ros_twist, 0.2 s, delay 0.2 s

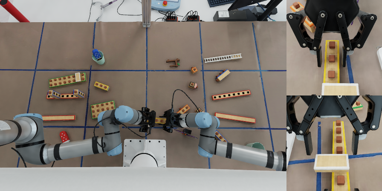R 241 -99 40, 7 64 -77, 99 -11 0, 45. L 233 -28 63, -5 -42 -91, -99 11 0, 77. Camera 143 -10 1103, 24 2 -97, 1 -100 -2

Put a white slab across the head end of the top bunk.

right_twist: {linear: {x: 0.002, y: -0.001, z: -0.001}, angular: {x: 0.00, y: 0.00, z: 0.00}}
right_gripper: {position: 0.034}
left_twist: {linear: {x: 0.001, y: -0.001, z: -0.002}, angular: {x: 0.00, y: 0.00, z: 0.00}}
left_gripper: {position: 0.066}
